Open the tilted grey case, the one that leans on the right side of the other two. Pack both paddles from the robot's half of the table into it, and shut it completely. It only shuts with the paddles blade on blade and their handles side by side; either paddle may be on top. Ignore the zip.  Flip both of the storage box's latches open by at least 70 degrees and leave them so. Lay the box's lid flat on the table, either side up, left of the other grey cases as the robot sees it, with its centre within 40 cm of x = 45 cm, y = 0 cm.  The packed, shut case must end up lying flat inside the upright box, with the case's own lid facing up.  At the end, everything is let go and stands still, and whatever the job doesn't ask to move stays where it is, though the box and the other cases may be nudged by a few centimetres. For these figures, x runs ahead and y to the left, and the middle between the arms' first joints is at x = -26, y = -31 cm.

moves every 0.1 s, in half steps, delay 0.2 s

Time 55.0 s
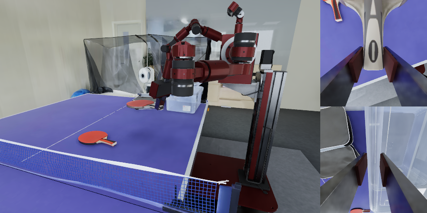C517 R528559660512599496591487461021e570442622 L500567472478596520565499576030e519502380

R498508482500512498490e500502500
R498508478500514496490e500502500
R497510475502516496490e500502500
R495510471502516496490e500500500
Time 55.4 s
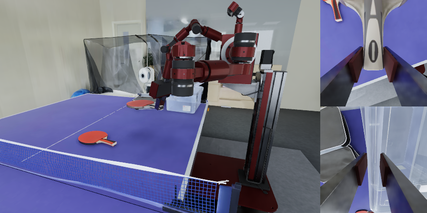C517 R528561657513599495587486453021e570442622 L500567472478596520565499576030e519502380

R495510469504518496490e500500500
R494510467504520498490e502500498
R492510463504522498490e500502498
R490510461504524496490e500502500
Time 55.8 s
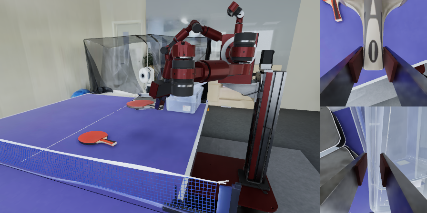C517 R527563650515599496579485441021e570443622 L500567472478596520565499576030e519502380

R490510459504524498490e500504500
R489508457504524498490e500502500
R487508454504524498490e500502500
R485508452504526500490e500502498
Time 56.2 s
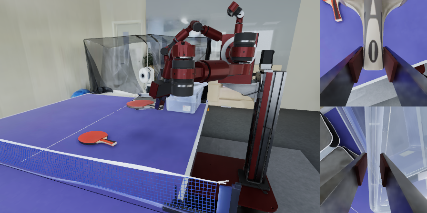C517 R525566642516599497566487426021e570443622 L500567472478596520565499576030e519502380

R485506452504528502490e500502498
R483504450504526502490e500502498
R482502448504526502490e500504498
R482502446504528502490e500504496
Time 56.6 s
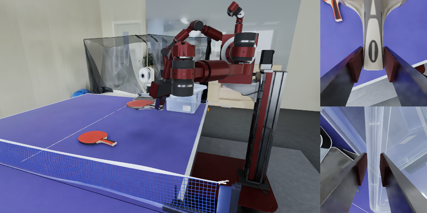C517 R522567632515599497549490413021e570444622 L500567472478596520565499576030e519502380

R482500446504528502490e500504496
R480500445504528504490e500504496
R480498445502528504490e500502496
R480496445500526504490e500502496
